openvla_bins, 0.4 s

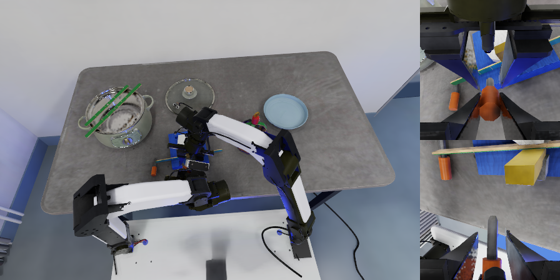R -93 88 855, -38 69 61, 91 19 36, 25. L -82 106 819, -29 -34 90, 91 20 37, 18. Camera 891, -2 -50 -87

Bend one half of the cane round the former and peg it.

142 105 110 129 127 129 75 128 128 128 128 128 128 0
